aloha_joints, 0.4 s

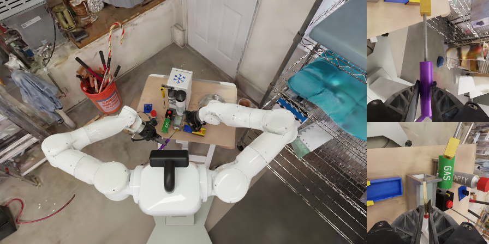R joints 21 -43 -43 -113 -9 -9 21, 407 -47 118, 24 52 -82, 18 81 57, 3. L joints 8 -21 16 -115 -120 57 -7, 258 67 127, -28 -70 -65, -41 -53 74, 16. Camera -152 -43 1199, 45 0 -89, 2 -100 0
[0.133, -0.373, 0.279, -2.010, -2.093, 0.987, -0.127, 0.19, 0.359, -0.757, -0.755, -1.969, -0.162, -0.164, 0.370, 0.03]

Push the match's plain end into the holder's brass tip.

[0.133, -0.373, 0.279, -2.010, -2.093, 0.988, -0.127, 0.00, 0.276, -0.624, -0.670, -2.161, 0.053, 0.209, 0.357, 0.00]
